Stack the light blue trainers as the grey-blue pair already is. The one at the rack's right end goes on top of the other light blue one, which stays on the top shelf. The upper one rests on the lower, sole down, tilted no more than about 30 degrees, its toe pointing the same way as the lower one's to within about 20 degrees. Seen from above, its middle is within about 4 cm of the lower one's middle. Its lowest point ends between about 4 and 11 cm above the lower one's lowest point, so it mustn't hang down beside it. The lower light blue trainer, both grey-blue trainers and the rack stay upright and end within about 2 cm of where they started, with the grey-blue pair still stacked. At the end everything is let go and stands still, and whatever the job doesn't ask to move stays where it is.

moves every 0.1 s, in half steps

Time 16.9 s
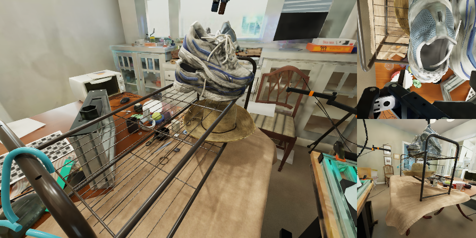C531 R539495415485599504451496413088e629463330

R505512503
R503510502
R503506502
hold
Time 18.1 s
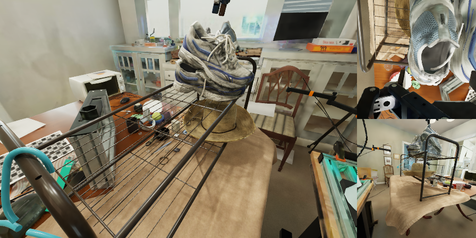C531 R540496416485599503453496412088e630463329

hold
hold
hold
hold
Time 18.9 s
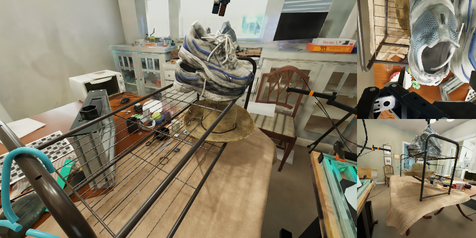C531 R540496416485599503453496412088e630463329

hold
hold
hold
hold
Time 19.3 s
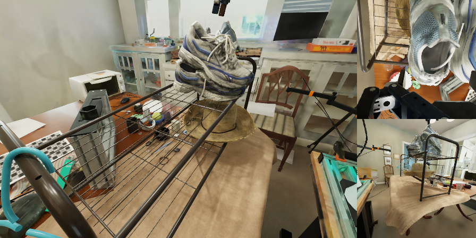C531 R540496416485599503453496412088e630463329

done
